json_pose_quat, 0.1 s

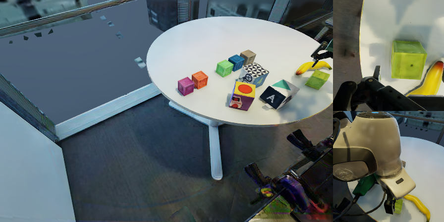R 399 -390 85, 5 -16 -99, 95 31 0, 88. Camera 250 416 526, 57 -28 -78, -50 -86 -6
{"arm": {"position": [0.399, -0.390, 0.085], "rotation": [0.068, 0.586, 0.806, -0.051], "gripper": 0.088}}

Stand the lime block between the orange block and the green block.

{"arm": {"position": [0.402, -0.397, 0.046], "rotation": [0.068, 0.580, 0.810, -0.054]}}
